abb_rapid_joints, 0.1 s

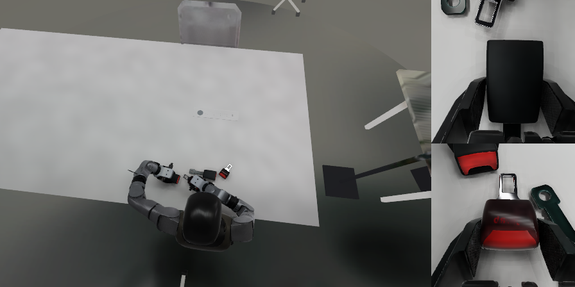R joints -30 -14 53 -18 26 52 -5, 210 104 19, 36 71 -61, 90 -44 2, 50. L joints -44 72 -64 38 -29 -37 -72, 218 224 17, -10 -56 -82, -98 18 0, 49. Camera 25 -26 1066, 38 3 -93, 10 -99 1
T_ROB_R: MoveAbsJ [-29.9,-13.8,53.4,-17.5,26.5,52.4,-4.6], vmax, fine, tool0;
T_ROB_R: g_MoveTo 50.1;
T_ROB_L: MoveAbsJ [-44.2,72.2,-64.0,37.7,-28.7,-36.9,-72.3], vmax, fine, tool0;
T_ROB_L: g_MoveTo 49.4;

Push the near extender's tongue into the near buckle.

T_ROB_R: MoveAbsJ [-34.3,-20.0,54.7,-17.7,27.5,47.4,6.6], vmax, fine, tool0;
T_ROB_R: g_MoveTo 8.0;
T_ROB_L: g_MoveTo 6.2;
